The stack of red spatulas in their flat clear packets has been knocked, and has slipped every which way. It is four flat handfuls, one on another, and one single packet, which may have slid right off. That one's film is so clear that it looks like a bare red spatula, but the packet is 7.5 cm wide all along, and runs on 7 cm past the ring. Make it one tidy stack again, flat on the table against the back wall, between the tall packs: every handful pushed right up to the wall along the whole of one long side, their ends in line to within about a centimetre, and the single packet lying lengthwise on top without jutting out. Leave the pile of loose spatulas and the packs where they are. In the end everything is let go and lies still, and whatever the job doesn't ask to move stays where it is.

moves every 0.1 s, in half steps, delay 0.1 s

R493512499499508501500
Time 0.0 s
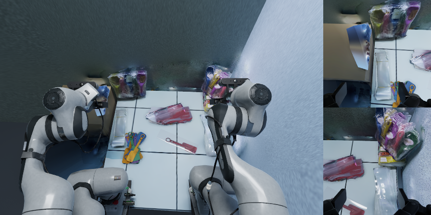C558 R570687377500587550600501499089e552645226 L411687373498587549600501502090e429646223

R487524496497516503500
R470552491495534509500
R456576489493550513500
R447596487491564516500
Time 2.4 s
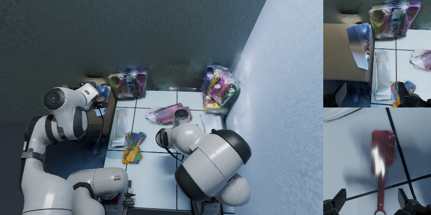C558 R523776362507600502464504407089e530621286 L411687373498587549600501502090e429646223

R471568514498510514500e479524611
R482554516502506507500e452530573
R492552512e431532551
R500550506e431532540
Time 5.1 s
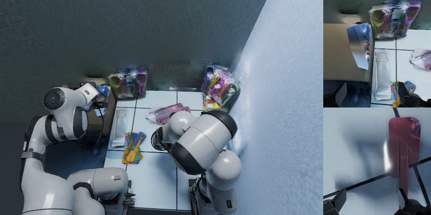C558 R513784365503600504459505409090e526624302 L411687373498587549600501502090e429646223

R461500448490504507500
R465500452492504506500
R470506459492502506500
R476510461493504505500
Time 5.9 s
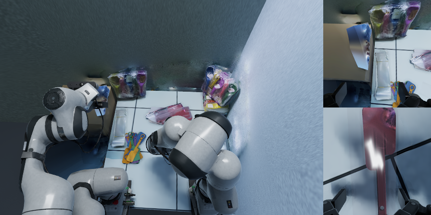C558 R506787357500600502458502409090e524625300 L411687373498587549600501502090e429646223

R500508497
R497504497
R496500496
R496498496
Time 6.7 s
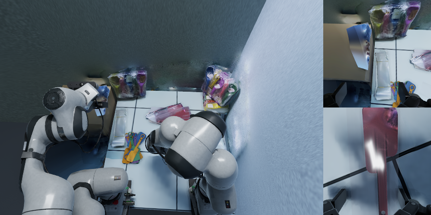C558 R507789358501600501458502409090e521626301 L411687373498587549600501502090e429646223

R496496496
R497496494
R495498493
R495498493
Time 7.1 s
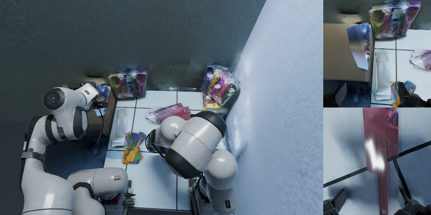C558 R507789358501600501458501409090e521626301 L411687373498587549600501502090e429646223

R495498493
R498498496
hold
hold
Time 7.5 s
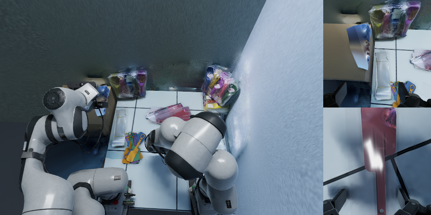C558 R506788357500600501458501409090e521626300 L411687373498587549600501502090e429646223

hold
R501500499500500500493
R501500499500500500493
R501500499500500500486
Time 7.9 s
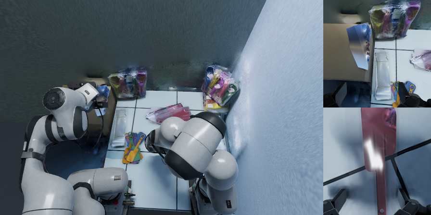C558 R506788357500600501458501409086e521626300 L411687373498587549600501502090e429646223

R501500499500500500493
R501500499500500500486
R504500493499500499492e503498494
R505500494500498497483
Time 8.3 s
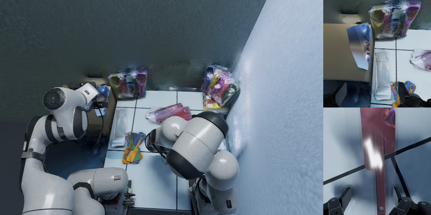C558 R506787358499600501458500409075e522625300 L411687373498587549600501502090e429646223

R504500493500498497485
R505502494500498497485
R504502496500498497485
R504488498
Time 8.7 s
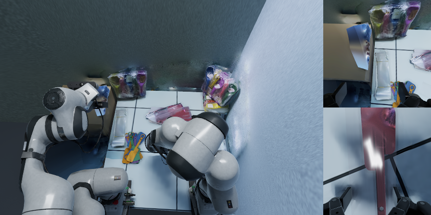C558 R506787357499600500458500409074e522625299 L411687373498587549600501502090e429646223

R504476498
R501456496
R495440487
R491436481496504504490
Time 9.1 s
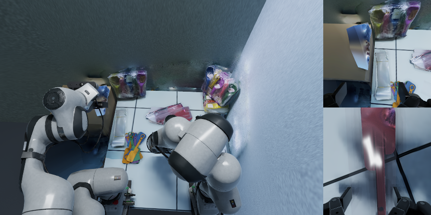C558 R508784360503600502460503409074e525624297 L411687373498587549600501502090e429646223

R489438474495502506490e537482409
R492452476e516492417
R494462489e500498426
R497472500
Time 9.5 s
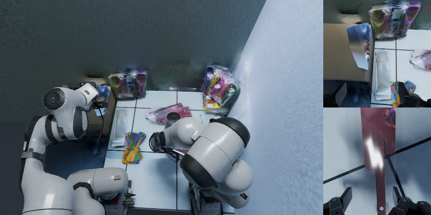C558 R506778356498600498458497409074e533621292 L411687373498587549600501502090e429646223

R507482510508498494490
R516488512507500493490
R519490512505500491490
R519492509504500493490
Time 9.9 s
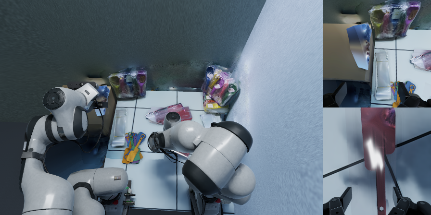C558 R504776355497600498458497409074e533620289 L411687373498587549600501502090e429646223

R517492511504500493490
R515492511505500494490
R512494508504500496490
R507496504
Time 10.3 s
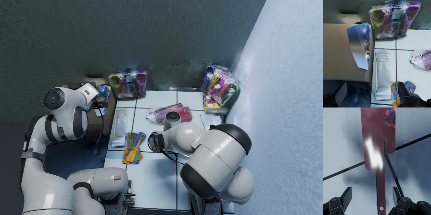C558 R506775356499600499458499409074e532621287 L411687373498587549600501502090e429646223

hold
R498502496
R496504496
R496504496
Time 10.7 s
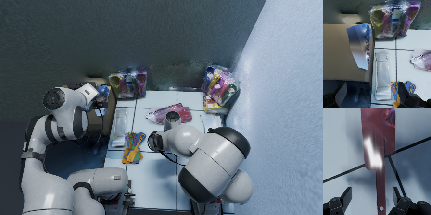C558 R507775357501600500458501409074e531621284 L411687373498587549600501502090e429646223

R497504497
hold
hold
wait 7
R496498513
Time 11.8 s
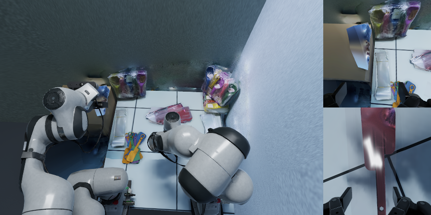C558 R507775357501600500459501409074e531621285 L411687373498587549600501502090e429646223

R497496527
R493488564
R487480597500496500490
R478480624499486501490
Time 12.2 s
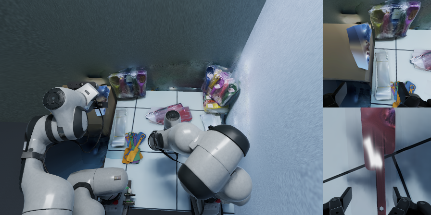C558 R507775361502600501459502409074e531621288 L411687373498587549600501502090e429646223

R474482629496478504490
R476486603496478504490e490512573
R478490616496456502490e452528562
R484496627496438499490
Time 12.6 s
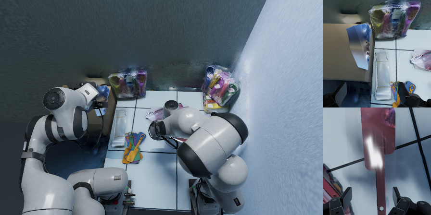C558 R504773377499600502467502406073e531622300 L411687373498587549600501502090e429646223

R489508636495428493490
R493520640497424489490
R493532638498424485490
R492540633498426485490e383588574
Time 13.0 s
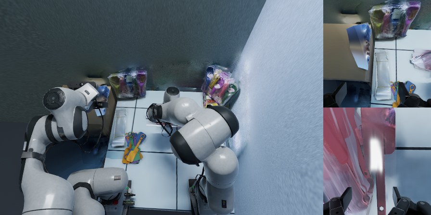C558 R501769396494600502502502400073e526626309 L411687373498587549600501502090e429646223

R491542608497440486490e399582565
R491540590498452487490
R494536557498470490490
R494532533495484493490
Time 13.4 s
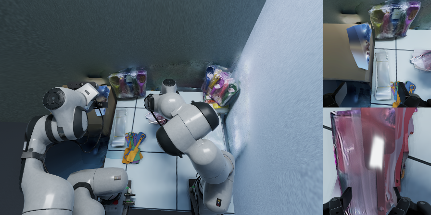C558 R501773411498600502531503405073e516634317 L411687373498587549600501502090e429646223

R496530516496492496490
R496528510496494496490
R496524510497496497490
R498522511
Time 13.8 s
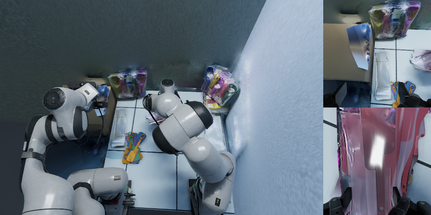C558 R500777412499600501535502406073e513637319 L411687373498587549600501502090e429646223

R499518513
R501514514
R501512517
R499510516
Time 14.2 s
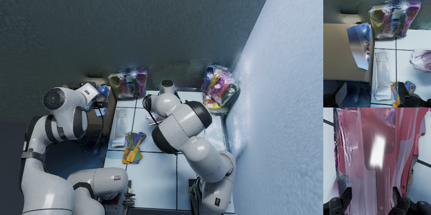C558 R500778412499600501535501406073e512638320 L411687373498587549600501502090e429646223

R501510514
R500508508
R500506503
hold
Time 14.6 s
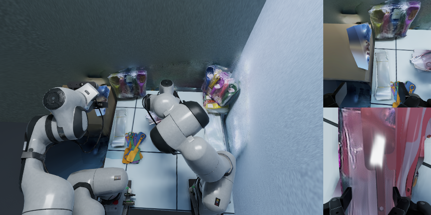C558 R500779414500600501536501407073e510640321 L411687373498587549600501502090e429646223

hold
R501496496
R503496497
R503496497
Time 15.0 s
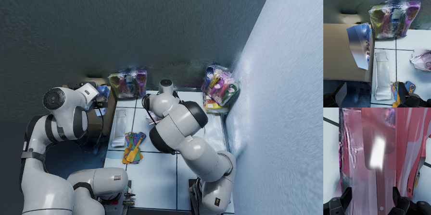C558 R500780414500600501536500407073e510640321 L411687373498587549600501502090e429646223

R503496497
R501496496
R500496497
R500496497
R500496497
R498498496
R498498496
R498498496
R498498496
R498498496
R498498496
R498498496
R498498496
R498498496
R498498496
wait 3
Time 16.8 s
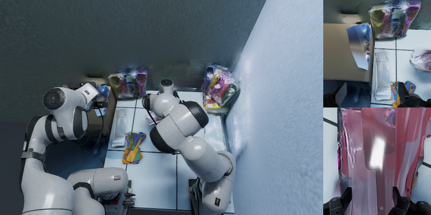C558 R500779414500600500536500407073e510640321 L411687373498587549600501502090e429646223

hold
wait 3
R503500503500500500515
R503498503500500500515
R501486501500498500517
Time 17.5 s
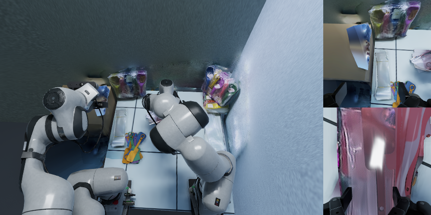C558 R500779414500600500536500407076e510640321 L411687373498587549600501502090e429646223

R501476501500496500510
R504466487500480500500
R506460473499464499500
R511468450497440497500
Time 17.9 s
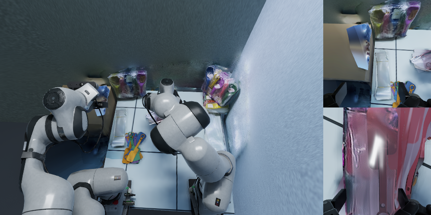C558 R500776414499600501541502409090e512638320 L411687373498587549600501502090e429646223

R513476436497424497500
R515486427499412499500
R518490427500408500500
R515492427501406501500e554458468
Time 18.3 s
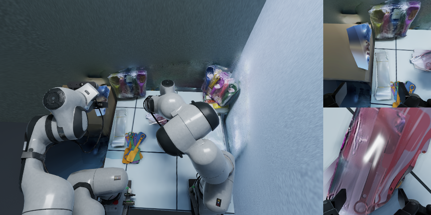C558 R502774406500600499572500431090e517633316 L411687373498587549600501502090e429646223

R513492430501404501500e552462467
R511498432503410500500
R513504433504418498500
R513524441504440498500
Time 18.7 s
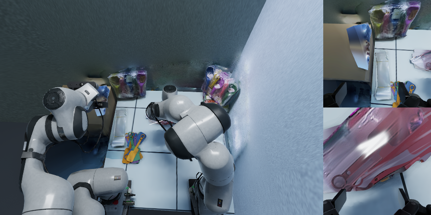C558 R504774395499600498596501472090e524628312 L411687373498587549600501502090e429646223

R513540450504458498500
R508552467504476498500
R504560484504488498500
R503556503501494499500
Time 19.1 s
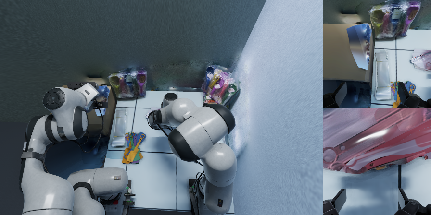C558 R505778386499600499600501493090e526627311 L411687373498587549600501502090e429646223

R508552515
R509546519503498494500
R505538524504500496500
R500532524
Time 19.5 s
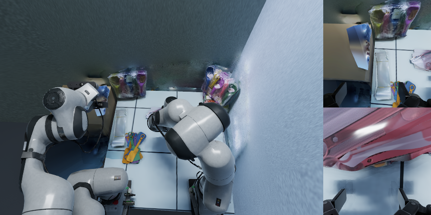C558 R506784383498600498600502495090e523628313 L411687373498587549600501502090e429646223

R497528524e461526516
R498526526e462526514
R498526526
R498526523503498494500
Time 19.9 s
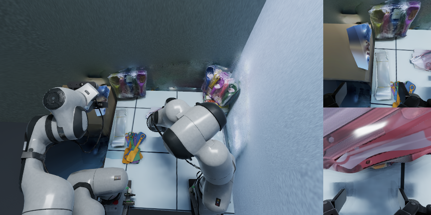C558 R506786384497600499600502494090e521630314 L411687373498587549600501502090e429646223

R497526521503498494500
R495526520
R495526520
R497524519
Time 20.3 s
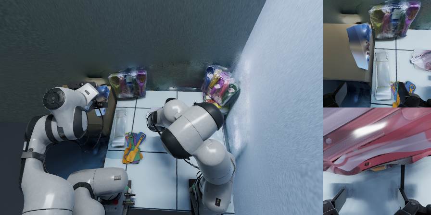C558 R506787384498600499600502495090e520631314 L411687373498587549600501502090e429646223

R497524519
R498522520
R497520521
R497518521
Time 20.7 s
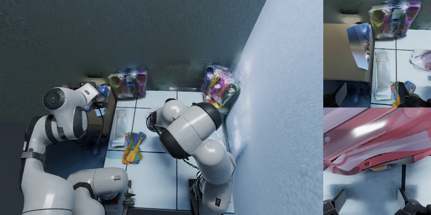C558 R506788384499600498600501495090e519631314 L411687373498587549600501502090e429646223

R497518521
R497518521
R499516518
R502514515
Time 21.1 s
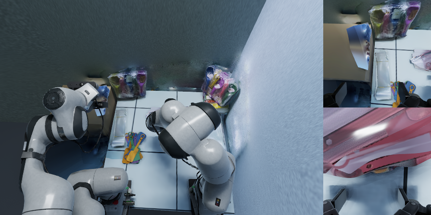C558 R505789385499600499600501495090e518632315 L411687373498587549600501502090e429646223

R502508510
R504508501
R506508497
R506508497
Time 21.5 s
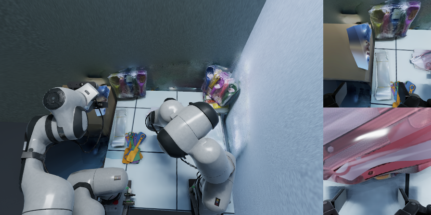C558 R505789387499600500600501495090e517633316 L411687373498587549600501502090e429646223

R507508495
R507502495
R507498495
R506492497
R506486497
R507484498
R507480501
R507480507
R506482511
